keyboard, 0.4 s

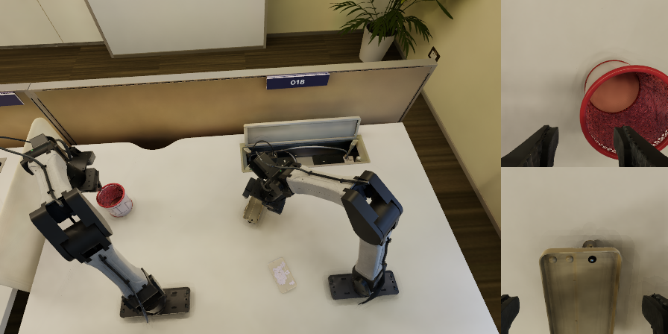R 19 912 439, -33 94 12, 87 35 -35, 78. L -515 829 448, 0 98 19, 100 -1 7, 35. Camera 969, -1 84 53, 100 1 0

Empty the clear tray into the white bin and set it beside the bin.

R> a4 f10 w2 x5
